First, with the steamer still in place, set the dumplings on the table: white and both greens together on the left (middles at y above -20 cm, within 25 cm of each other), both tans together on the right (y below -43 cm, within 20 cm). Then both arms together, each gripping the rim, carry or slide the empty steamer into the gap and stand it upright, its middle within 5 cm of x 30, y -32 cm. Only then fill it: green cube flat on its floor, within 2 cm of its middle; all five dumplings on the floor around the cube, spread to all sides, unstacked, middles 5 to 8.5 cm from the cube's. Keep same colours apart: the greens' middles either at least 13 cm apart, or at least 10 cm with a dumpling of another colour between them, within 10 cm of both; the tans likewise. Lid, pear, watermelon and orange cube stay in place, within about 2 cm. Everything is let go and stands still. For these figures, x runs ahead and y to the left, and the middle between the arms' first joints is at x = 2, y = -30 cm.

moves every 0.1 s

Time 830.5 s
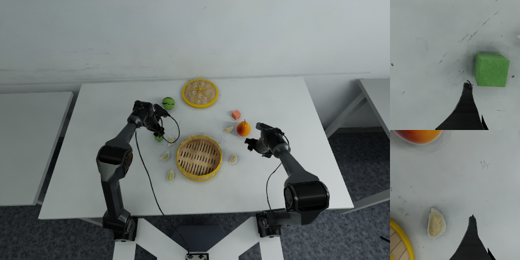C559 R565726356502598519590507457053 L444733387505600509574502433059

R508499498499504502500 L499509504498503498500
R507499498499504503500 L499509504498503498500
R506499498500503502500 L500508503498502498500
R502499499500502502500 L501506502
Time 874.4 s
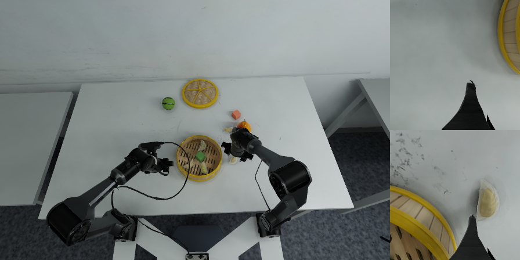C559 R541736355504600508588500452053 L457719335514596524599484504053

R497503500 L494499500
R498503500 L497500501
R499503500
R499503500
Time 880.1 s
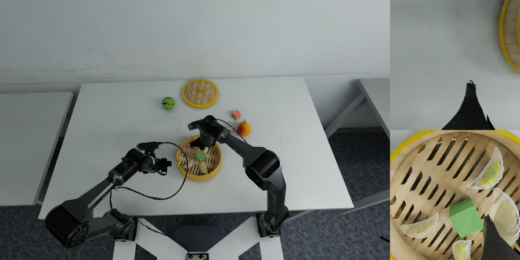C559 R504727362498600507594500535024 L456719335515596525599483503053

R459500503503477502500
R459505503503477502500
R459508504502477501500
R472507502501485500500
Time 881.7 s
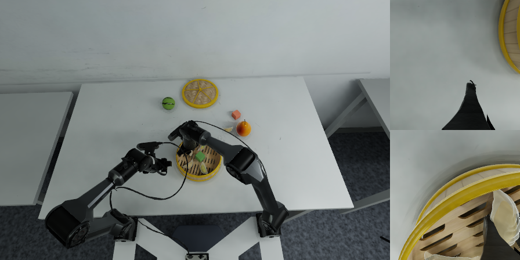C559 R487741364496600505571499571024 L456719335515596525599483503053

R497507499
R497504499
R497502499
R497502498
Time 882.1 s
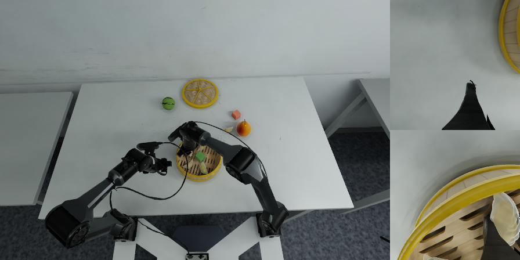C559 R486742364496600505570500572024 L456719335515596525599483503053

R497502498
R497501499
R498501499
hold
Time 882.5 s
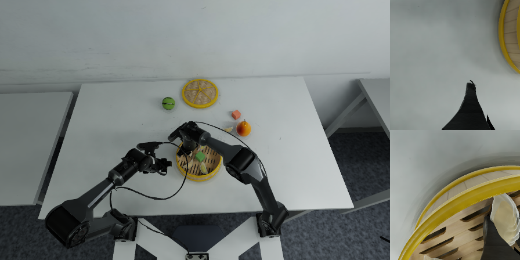C559 R486742364495600505569500572024 L456719335515596525599483503053

hold
hold
hold
R499500499500500500530
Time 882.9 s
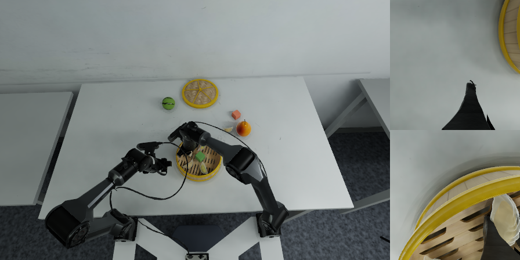C559 R486742364495600505569500572030 L456719335515596525599483503053

R499500499500500500530
R500500500500500500518
R502500501
R502486501501499499500
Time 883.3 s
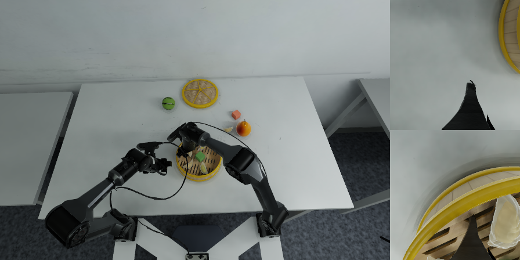C559 R485742364495600505569500573053 L456719335515596525599483503053

R502472501501498499500
R508463505503492499500
R514457509506487500500
R523462515507484499500
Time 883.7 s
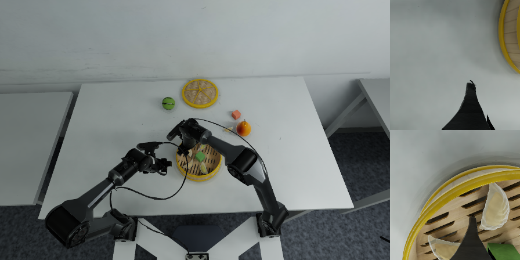C559 R486734364493600507561499579053 L456719335515596525599483503053

R532469521506483497500
R539481523505483494500
R542488523504483493500
R542492522504483493500
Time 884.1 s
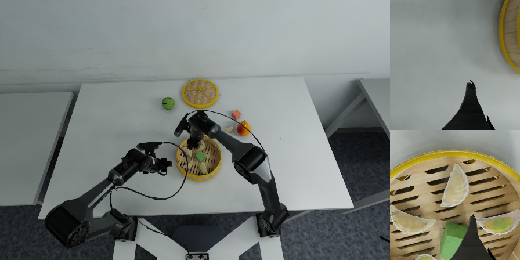C559 R497729372495599510545493589053 L456719335515596525599483503053

R542493522504483494500
R541493522504483494500
R540493524505483494500
R539493525505483495500
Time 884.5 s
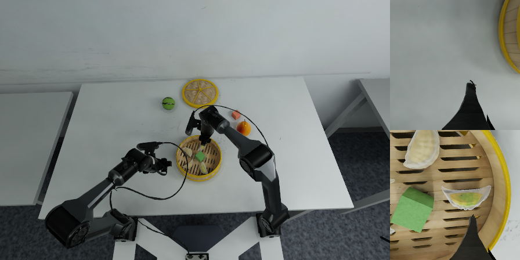C559 R509729378499599511527489596053 L456719335515596525599483503053

R539493525505483495500
R539494525503483494500
R539494525501483493500
R539497524501482493500
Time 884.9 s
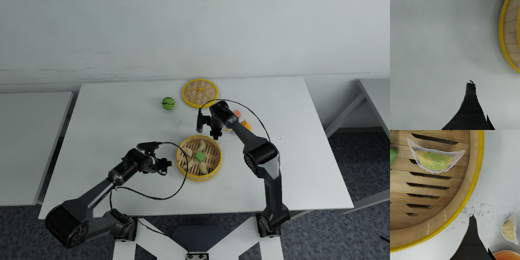C559 R520728386501599514507486599053 L456719335515596525599483503053

R539500523501483493500
R528502515501488494500
R524503514501490495500
R523504513501490496500
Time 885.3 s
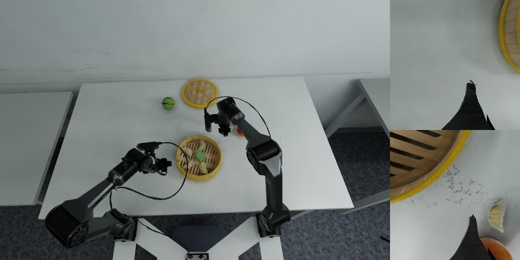C559 R529730391504599514492487599053 L456719335515596525599483503053

R523505514502490496500
R518503512502493497500
R513506509501494497500
R510509506501495497500
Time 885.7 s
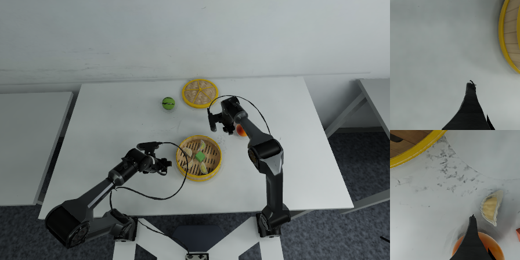C559 R533732394505599515482486597053 L456719335515596525599483503053

R510510505501495497500
R510509505501496497500
R509508505501496497500
R509507505501496498500
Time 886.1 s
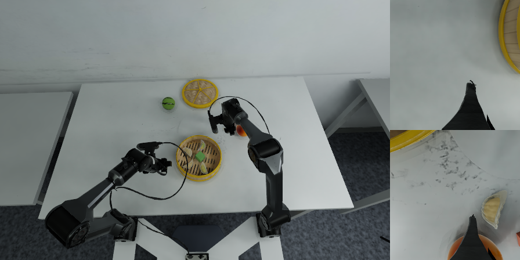C559 R534735395505599516477486596053 L456719335515596525599483503053

R509508504501496498500
R509506504500497498500
R507504503
R506501502
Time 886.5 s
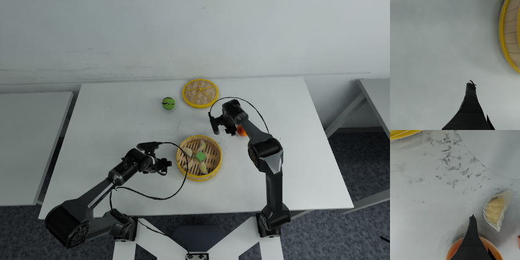C559 R535737395506599516474486595053 L456719335515596525599483503053

R505499502
R505499502
R505499502
R504499502
R503499502
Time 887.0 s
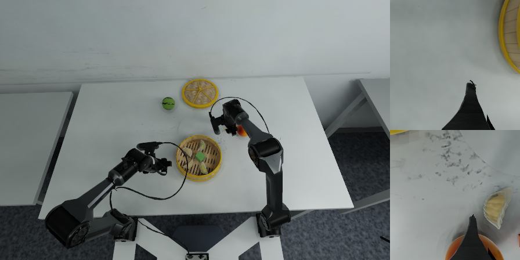C559 R536737395506598516474486595053 L456719335515596525599483503053

R501499501
hold
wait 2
R503507505500501500500
R505514508500502500500
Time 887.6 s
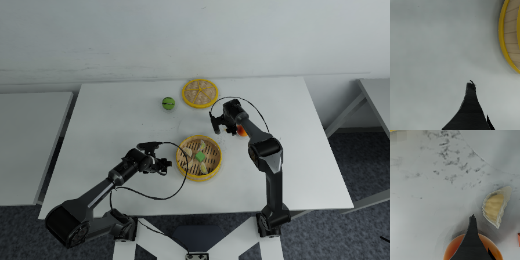C559 R537738396507598516474486596053 L456719335515596525599483503053

R506518510500503500500
R504512507
R501510506
R500508505
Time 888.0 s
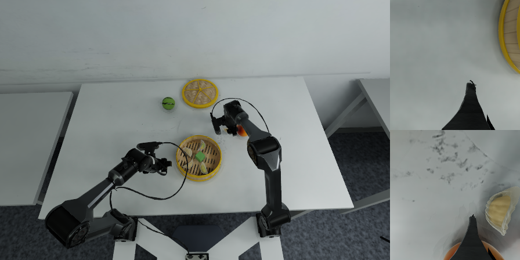C559 R538743398508599515475487596053 L456719335515596525599483503053

R500509504
R500510504
R501510503
R501511502
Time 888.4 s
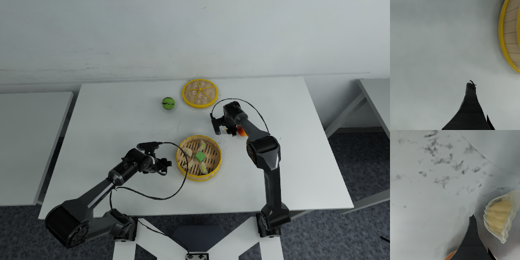C559 R538745399507598516475486596053 L456719335515596525599483503053

R501511501
R501509500500502500500
R501506499
R501504499
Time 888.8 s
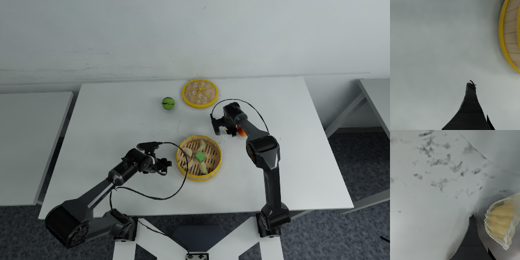C559 R539747400507598516476486596053 L456719335515596525599483503053

R501503499
R500503498
R500502499
hold
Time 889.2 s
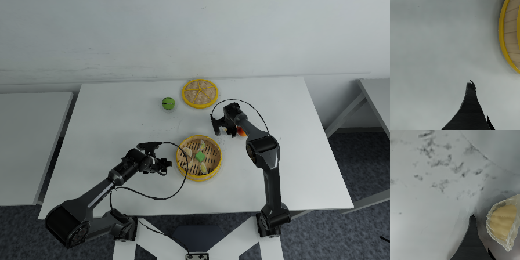C559 R539748400507598516476486596053 L456719335515596525599483503053

hold
R500500499500500500495
R500500499500500500495
R500500500500500500490
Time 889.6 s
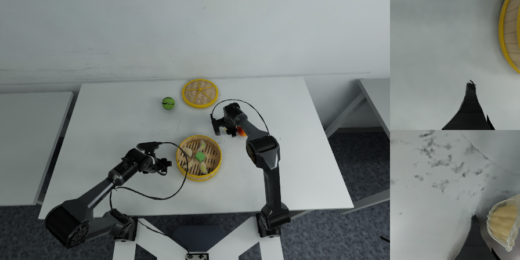C559 R539748400508598516476486596047 L456719335515596525599483503053

R500500500500500500490
R500500500500500500490
R500500500500500500490
R500500500500500500490
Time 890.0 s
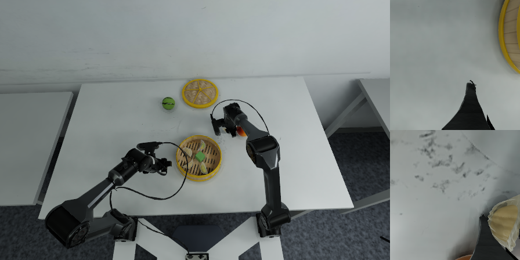C559 R539748399508598516477486596032 L456719335515596525599483503053

R500500500500500500490
R500499500500500500490
R500500500500500500490
R500499500500500500490
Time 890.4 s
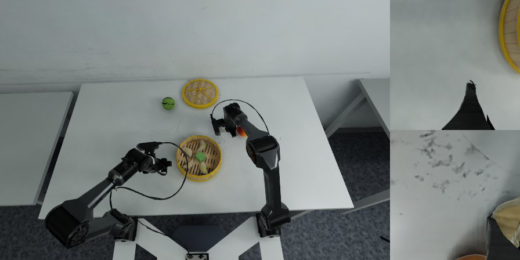C559 R539748399508598516477486596017 L456719335515596525599483503053

R500499500500500500491
R500500500500500500492
R500500500500500500495
R499485499500500500495
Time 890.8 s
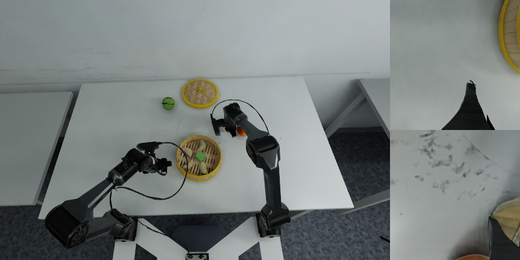C559 R539748400508598516477486596016 L456719335515596525599483503053

R499471498500501500505
R495459494
R492452488501503501500
R487456480501504501500
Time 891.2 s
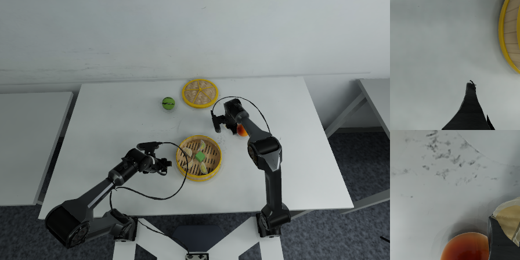C559 R538738398508598516479486597016 L456719335515596525599483503053

R482462474501504501500
R479471467500503500500
R479479462499503500500
R479486460499503500500
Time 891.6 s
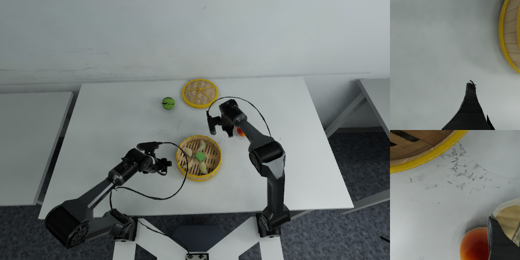C559 R532729388508598516483485597016 L456719335515596525599483503053

R479489460500504500500
R478492460500504500500
R478494461501504500500
R478496461501504500500
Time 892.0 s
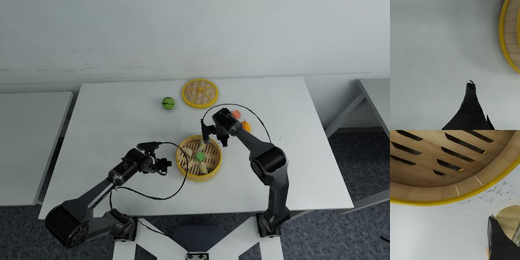C559 R526728375510598515487487598016 L456719335515596525599483503053

R478496462501504500500
R477499463502504501500
R477502464502504501500
R484501476
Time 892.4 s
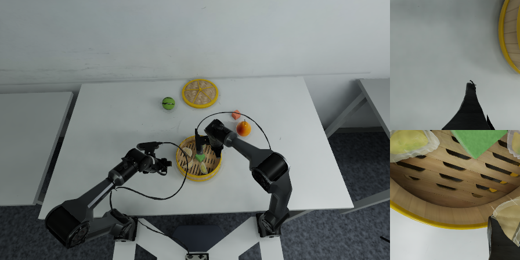C559 R519729362512598514491487599016 L456719335515596525599483503053

R488507483
R490512486502502501500
R490514486
R492508490
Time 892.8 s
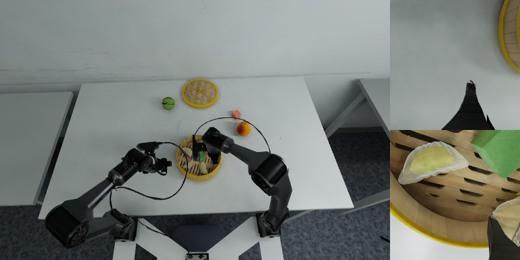C559 R517734357513598515494486599016 L456719335515596525599483503053

R494508496
R496509499
R497511499
R497512498
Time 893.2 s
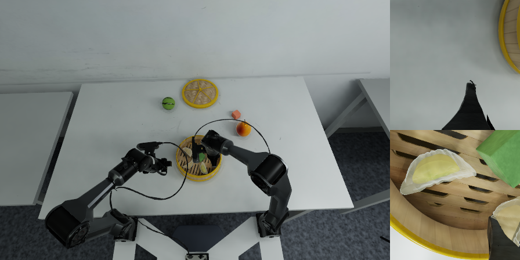C559 R516736357512598516495485599016 L456719335515596525599483503053

R498511498
R498510499
R498510499
R497510499500500500500
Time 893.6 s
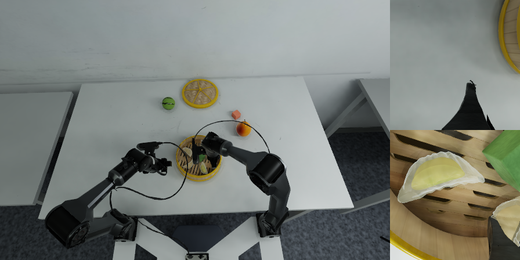C559 R516739356512598516495485599016 L456719335515596525599483503053

R498507499
R498504499
R498502499
R498502499
R498502499
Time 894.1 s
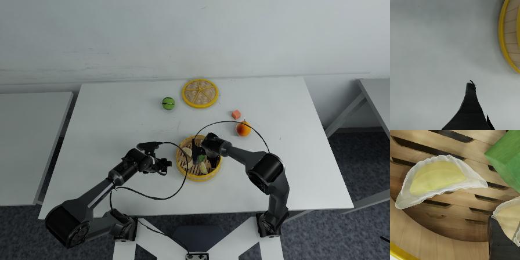C559 R516741356512598516495484599016 L456719335515596525599483503053

R498501499
hold
hold
hold
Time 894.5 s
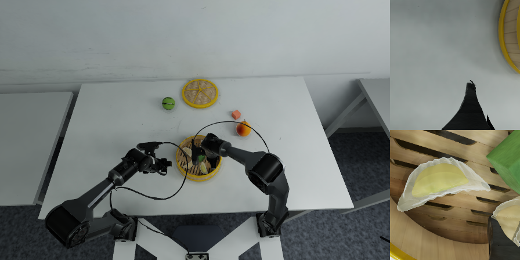C559 R515741356512598516495485599016 L456719335515596525599483503053

R500500500500500500538
R500500500500500500538
R500500500500500500525
R500500500500500500506
